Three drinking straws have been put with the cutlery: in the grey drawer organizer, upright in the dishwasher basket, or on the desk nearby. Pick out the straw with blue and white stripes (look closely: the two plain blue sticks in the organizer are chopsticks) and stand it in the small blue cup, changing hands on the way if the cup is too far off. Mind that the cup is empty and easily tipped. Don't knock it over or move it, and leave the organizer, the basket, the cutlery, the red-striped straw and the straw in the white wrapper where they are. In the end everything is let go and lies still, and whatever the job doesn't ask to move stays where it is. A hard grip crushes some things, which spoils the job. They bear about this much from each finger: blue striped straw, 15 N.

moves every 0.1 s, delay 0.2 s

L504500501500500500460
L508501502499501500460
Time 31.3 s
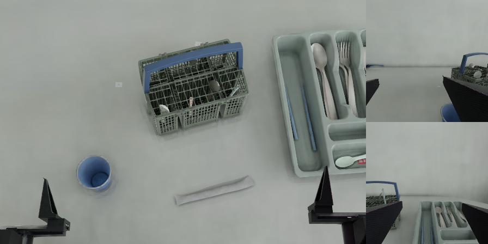C568 R575690301500498600600500500089 L425694294498502600600499502088

L521502506499503501460
L528502509498502501475
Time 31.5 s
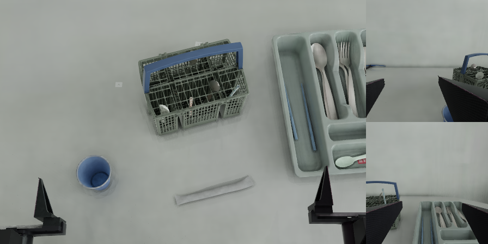C568 R575690301500498600600500500089 L425694294497501600600499503065

L544507512495505501488
L551510515494505502500
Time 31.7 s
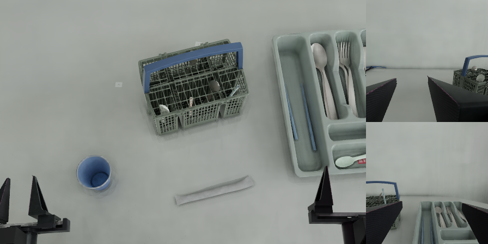C568 R575690301500498600600500500089 L428692296495500600600499505038

L560513517492506504500
L564512519493504505500
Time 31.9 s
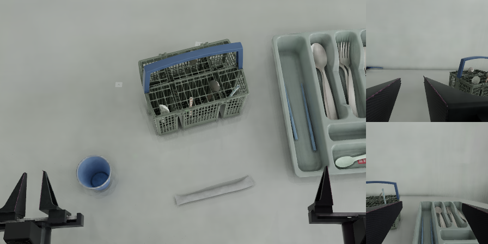C568 R575690301500498600600500500089 L434692298496500600600499504031

L575512522493504505500
L585512525493504505500
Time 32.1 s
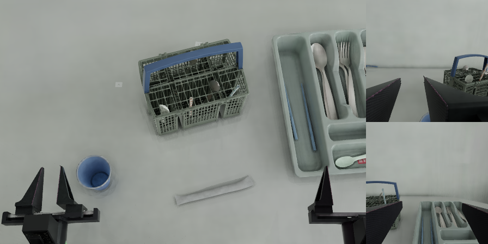C568 R575690301500498600600500500089 L441693301497502600600499503031

L593513527493504506500
L598513529493504506500
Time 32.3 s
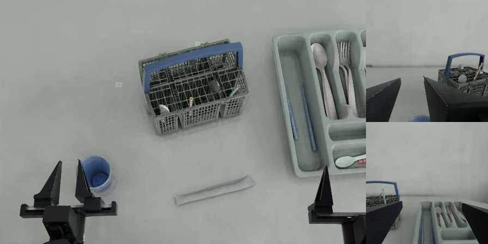C568 R575690301500498600600500500089 L450693304498505600600500502031

L598514529493503506500
L595513527494503505500
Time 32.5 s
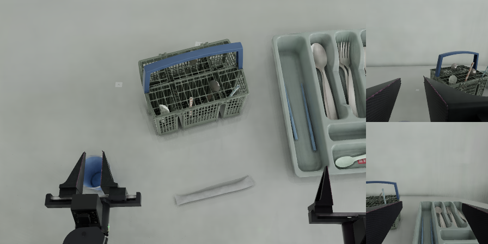C568 R575690301500498600600500500089 L462693308499508600600501501031

L587512525494503505500
L576510522495503504500
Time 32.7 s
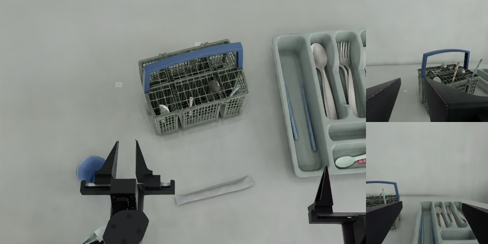C568 R575690301500498600600500500089 L477693314500511599600503500031

L569506521496502503500
L568505521497502503500
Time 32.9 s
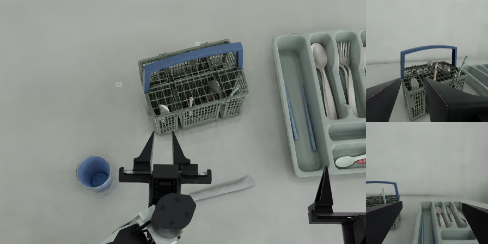C568 R575690301500498600600500500089 L493695320501515599600506498031

L563505520497501503500
L558506518497501502500
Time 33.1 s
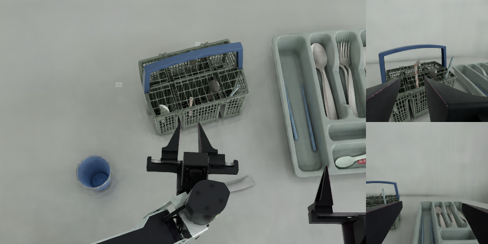C568 R575690301500498600600500500089 L505695324502517599600507497031

L543506512
L529505508
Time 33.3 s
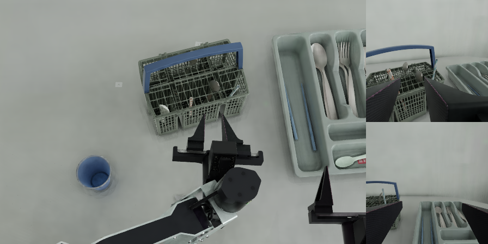C568 R575690301500498600600500500089 L516696328502519598600509496031

L514504504
L506503501
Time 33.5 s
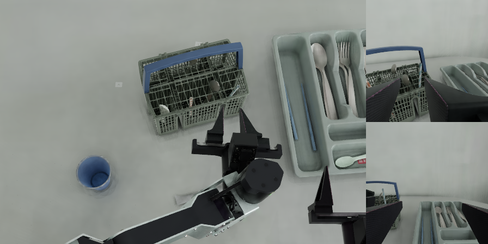C568 R575690301500498600600500500089 L524696331502520598600509496031

L503501499
L502501499
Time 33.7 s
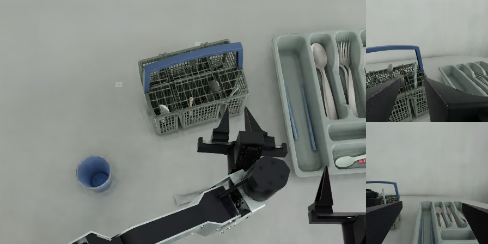C568 R575690301500498600600500500089 L525697332502520598599509496031

L502501499
L502502499
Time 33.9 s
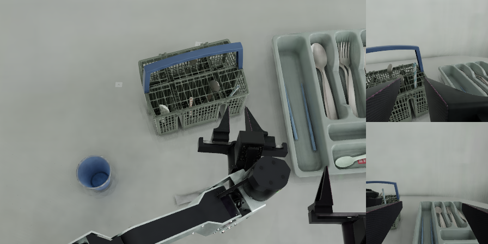C568 R575690301500498600600500500089 L526696332502520598599509496031

L502501499
hold
hold
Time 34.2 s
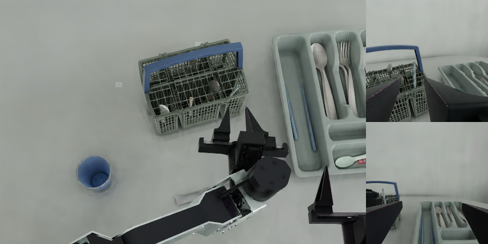C568 R575690301500498600600500500089 L526697332502520598599509496031

hold
hold
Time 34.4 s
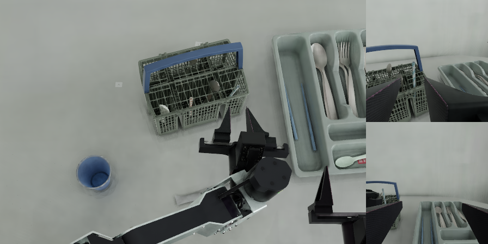C568 R575690301500498600600500500089 L526697332502520598599509496031

L500501503499500501484
L500501506499500501484
L500502515500500500491
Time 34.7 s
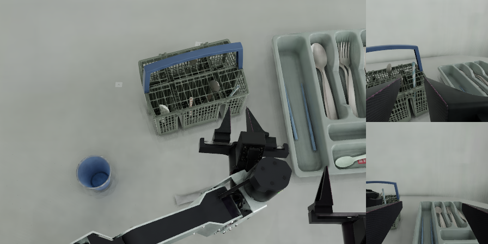C568 R575690301500498600600500500089 L526697332502520598599510496027

L500505522
L500507527
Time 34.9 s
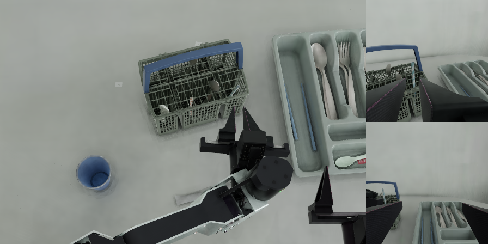C568 R575690301500498600600500500089 L527697333503521598599510495015

L501507527
L501505521
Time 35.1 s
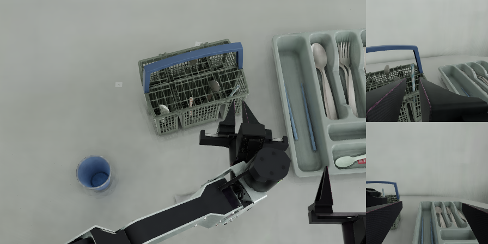C568 R575690301500498600600500500089 L526698337503521598599510495015

L500503515
L501502509
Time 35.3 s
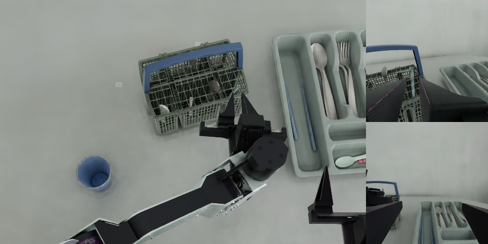C568 R575690301500498600600500500089 L526699341502521598599510496015

L501501506
L500500503
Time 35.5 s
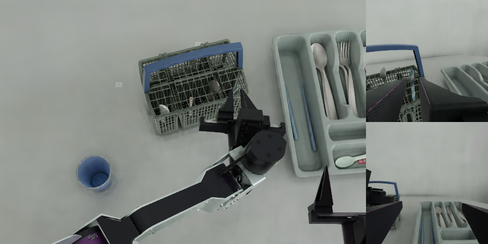C568 R575690301500498600600500500089 L526700344502521598599510496015

hold
hold
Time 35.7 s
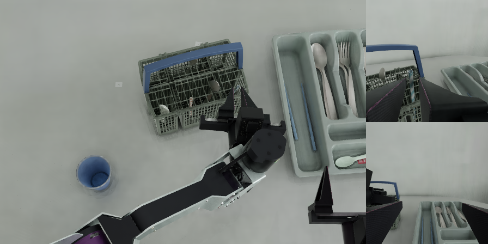C568 R575690301500498600600500500089 L527700344502521598599510496015

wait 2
L499500503500500500490
L499500504500500500490
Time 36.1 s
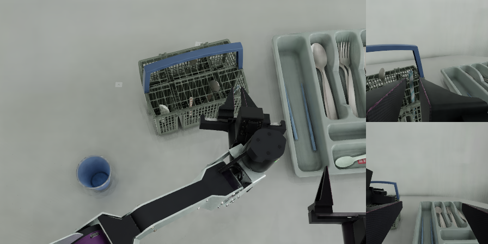C568 R575690301500498600600500500089 L527700345502521598599510496015

L499500503
hold
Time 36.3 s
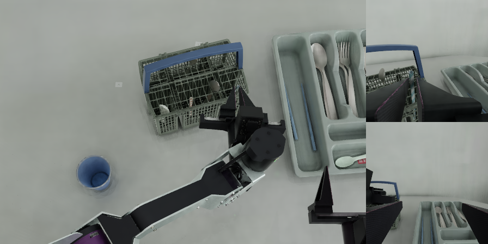C568 R575690301500498600600500500089 L526700345502521598599510496006

hold
hold
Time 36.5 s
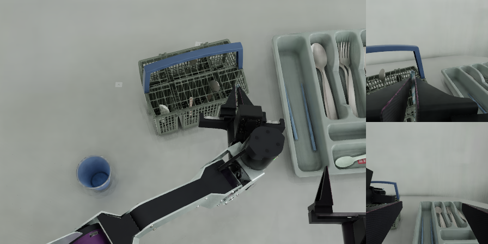C568 R575690301500498600600500500089 L526700345502521598599510496004

L501497500
L501494499
L501478495
L502463491
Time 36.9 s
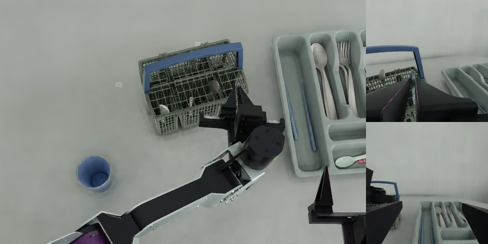C568 R575690301500498600600500500089 L526699346502521598599510496004

L503443488
L505432485502500497500
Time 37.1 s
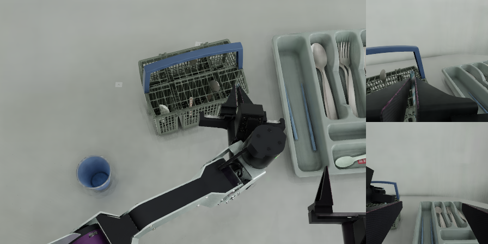C568 R575690301500498600600500500089 L526698345502523597599512495004

L504430484502500497500
L504431484502500498500
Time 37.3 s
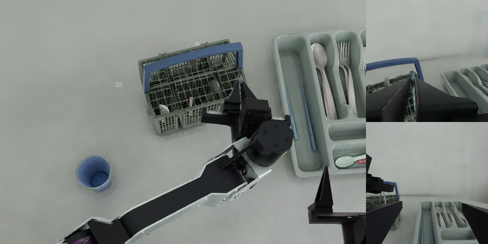C568 R575690301500498600600500500089 L527688343502523597599513495004

L493439481500500498500
L483445477498501497500
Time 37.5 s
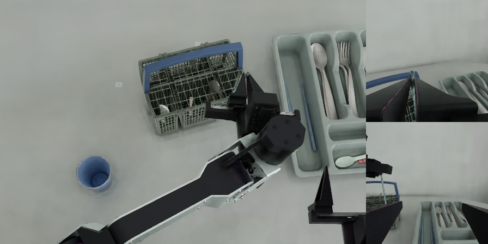C568 R575690301500498600600500500089 L528676340502522597599513495004

L462463472496502498500
L448479468494503499500
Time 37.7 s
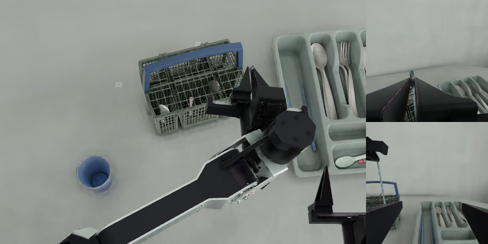C568 R575690301500498600600500500089 L527666337503524597599512494004

L437490466492503500500
L436492466492503500500
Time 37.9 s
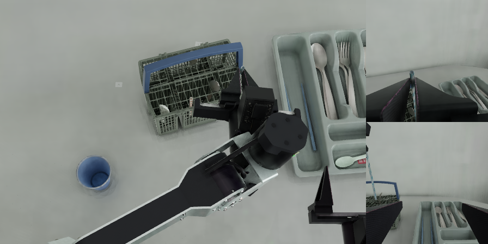C568 R575690301500498600600500500089 L520661331505527596599510492004

L433493470491503500500
L433495472491504499500
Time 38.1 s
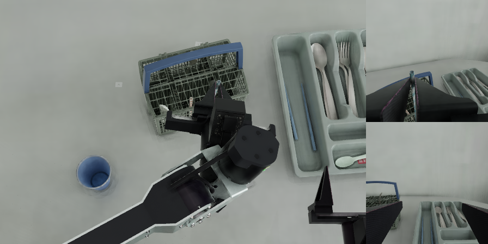C568 R575690301500498600600500500089 L510661325507533594599511489004

L430501480490504499500
L430507487488504499500
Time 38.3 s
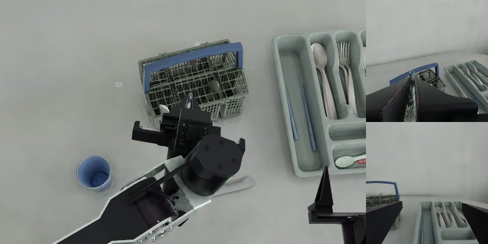C568 R575690301500498600600500500089 L499661319510540591598510485004

L431516499486504500500
L433521507486504500500
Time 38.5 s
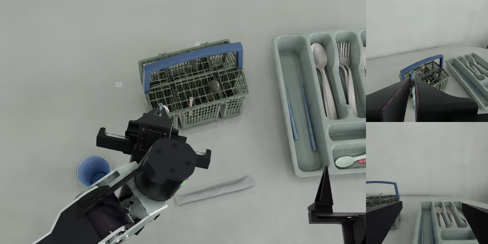C568 R575690301500498600600500500089 L484663314515550585597507478004

L440525515487502501500
L449528520487501501500
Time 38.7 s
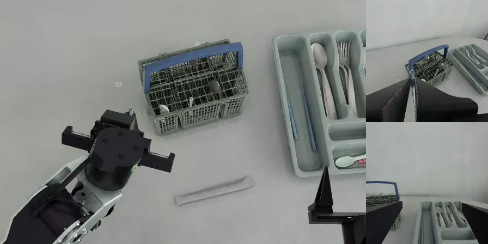C568 R575690301500498600600500500089 L475666315520556580596505473004

L465522517490500501500
L477517513493499501500
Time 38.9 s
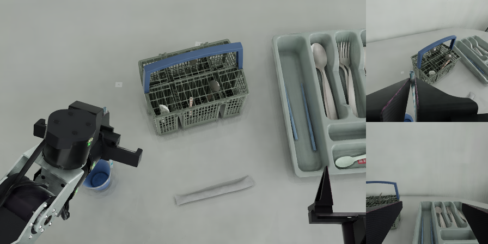C568 R575690301500498600600500500089 L462671318523564573595502468004

L491510506496500501500
L496505502
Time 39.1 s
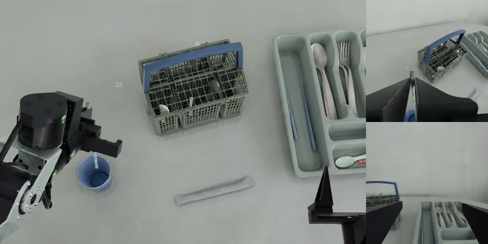C568 R575690301500498600600500500089 L458675321522568570595501468004

L499502499
hold
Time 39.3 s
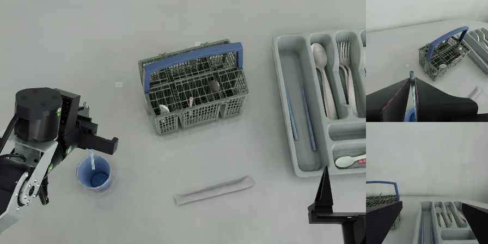C568 R575690301500498600600500500089 L457676321522569569595501469004

hold
hold
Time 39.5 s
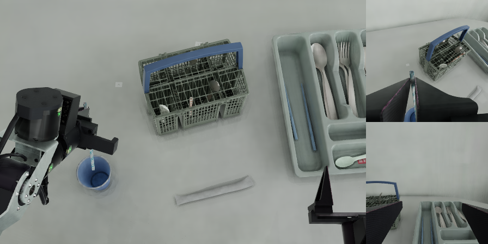C568 R575690301500498600600500500089 L457676321522569569595501469004

hold
L500504500
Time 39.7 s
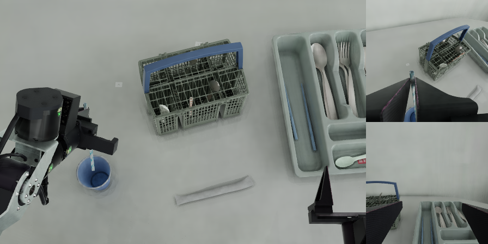C568 R575690301500498600600500500089 L457676321522570569595501469004

L499508501499500500500
L499519503497500501500
L498529504495500502500
L500540505493500502500
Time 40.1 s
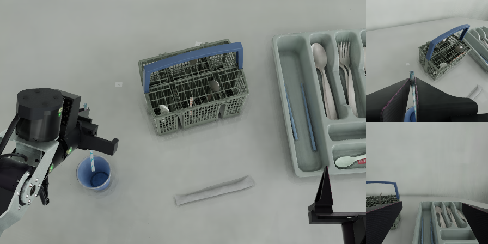C568 R575690301500498600600500500089 L456678321521570568595501469004

L500544505492500502500
L501543504493500502500
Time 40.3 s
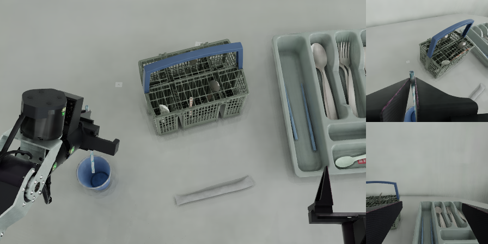C568 R575690301500498600600500500089 L456683322521572566595501469004

L501540503494500502500
L501531502495500502500
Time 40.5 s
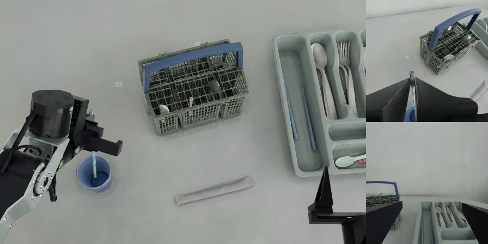C568 R575690301500498600600500500089 L456691323520575563595501469004

L501524501496500501500
L500515501
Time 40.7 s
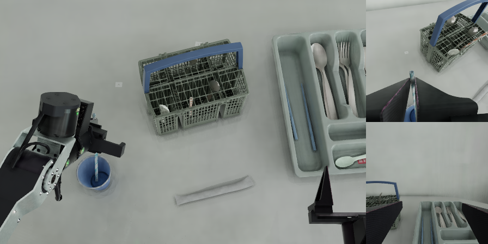C568 R575690301500498600600500500089 L456697324519577561595501469004

L500510500498500501500
L500505500
